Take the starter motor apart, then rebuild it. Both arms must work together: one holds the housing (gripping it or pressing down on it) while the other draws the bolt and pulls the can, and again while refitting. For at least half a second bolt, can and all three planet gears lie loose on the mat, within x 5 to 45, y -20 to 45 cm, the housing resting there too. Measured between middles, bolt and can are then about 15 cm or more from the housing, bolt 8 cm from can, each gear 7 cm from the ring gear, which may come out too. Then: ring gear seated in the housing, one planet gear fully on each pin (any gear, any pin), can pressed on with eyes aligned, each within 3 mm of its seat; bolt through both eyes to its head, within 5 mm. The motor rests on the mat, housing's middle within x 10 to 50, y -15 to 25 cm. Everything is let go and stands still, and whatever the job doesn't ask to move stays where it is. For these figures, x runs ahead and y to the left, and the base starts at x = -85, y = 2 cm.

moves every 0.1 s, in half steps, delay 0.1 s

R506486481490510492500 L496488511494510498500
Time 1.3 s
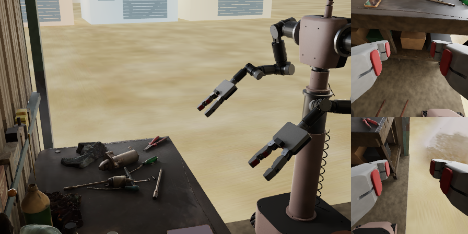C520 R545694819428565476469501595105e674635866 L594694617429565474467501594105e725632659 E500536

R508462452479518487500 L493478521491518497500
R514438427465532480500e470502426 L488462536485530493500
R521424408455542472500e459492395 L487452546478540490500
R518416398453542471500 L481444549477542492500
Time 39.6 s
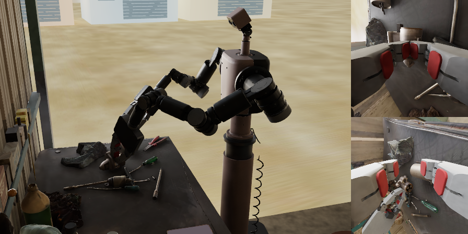C520 R432682715439561450549579536061e528643812 L428696650462582543555557440011e522619582 E500536

R509504531542442552493e538468574
R519510532538448550500
R525512536534452549500
R525518530534456549496
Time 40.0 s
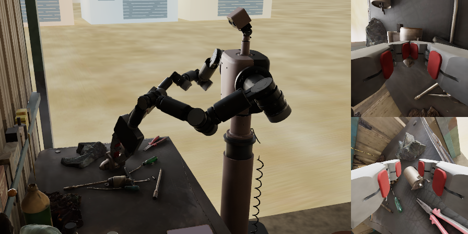C520 R435681720440552440491571570049e535635828 L428696650462582543555557440011e522619582 E500536

R522518524532458551500
R537504513530456551500
R552492507528456551500
R537508509528462547496
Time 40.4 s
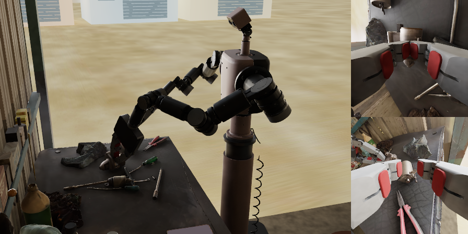C520 R442681723443543430443540572045e543629837 L428696650462582543555557439011e522619582 E500536

R514530519528470543500
R506536521525474534506
R507536517521478530500
R501536508508490519500
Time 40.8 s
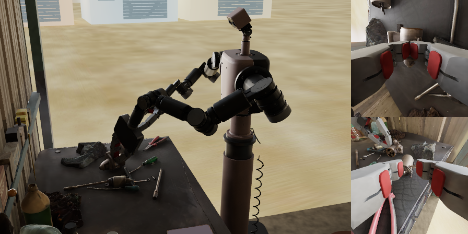C520 R446686726447541426420504559038e547629838 L428696650462582543555557439011e522619582 E500536

R498536500493498507500
R495546494487500507500
R493558491487502507500
R489550487492502503505
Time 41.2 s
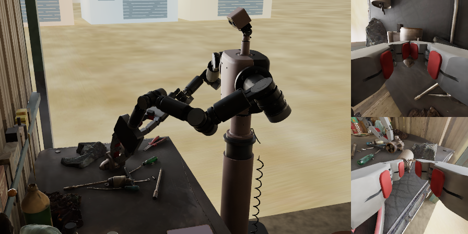C520 R446695725446534423418498557033e551639834 L428696650462582543555557439011e522619582 E500536

R487538483496500500506
R493518489
R498502496
hold
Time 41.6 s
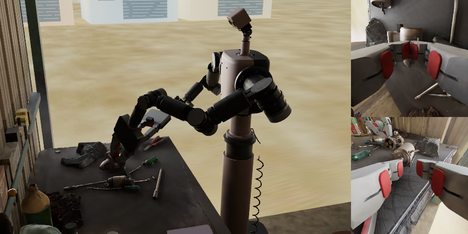C520 R444702723446532422418500557039e550646828 L428696650462582543555557440011e522619582 E500536

hold
hold
hold
R500502500500500500505
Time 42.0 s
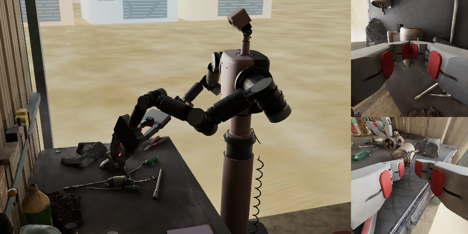C520 R444702723446532422418500557033e550646828 L428696650462582543555557440011e522619582 E500536

R500500500500500500505
R500500502502500500505
hold
hold
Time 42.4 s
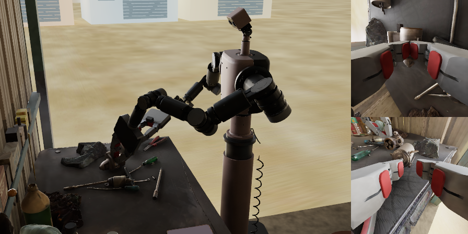C520 R444702723446532422418499557038e550646828 L428696650462582543555557440011e522619582 E500536

hold
hold
R500500500500500500506
hold
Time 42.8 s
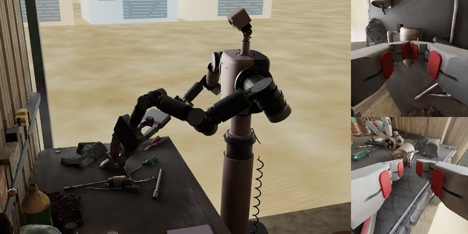C520 R444702723446532422418499557038e550646828 L428696650462582543555557440011e522619582 E500536

hold
hold
hold
hold
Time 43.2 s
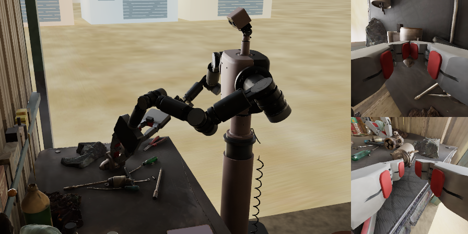C520 R444702723446532422418499557032e550646828 L428696650462582543555557440011e522619582 E500536

R500502500500500500506
R500502500500500500505
hold
hold
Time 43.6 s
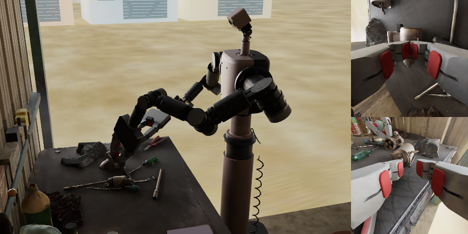C520 R444702723446532422418499557037e550646828 L428696650462582543555557440011e522619582 E500536

hold
hold
R500500500500500500506
R500500500500500500506
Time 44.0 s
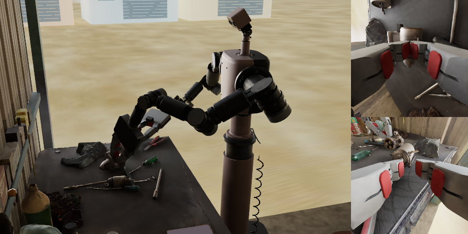C520 R444702723446532422418499557034e550646828 L428696650462582543555557440011e522619582 E500536

hold
hold
hold
hold
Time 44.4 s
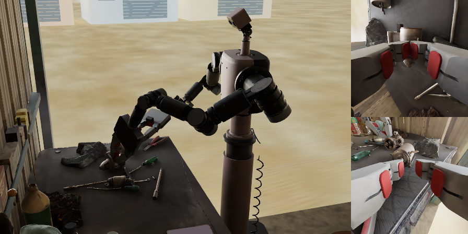C520 R444702723446532422418499557035e550646828 L428696650462582543555557440011e522619582 E500536

hold
R500500500500500500506
R500500500500500500505
hold
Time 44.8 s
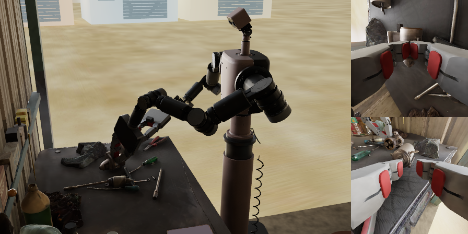C520 R444702723446532422418499557040e550646828 L428696650462582543555557440011e522619582 E500536

hold
hold
hold
R500502500500500500506
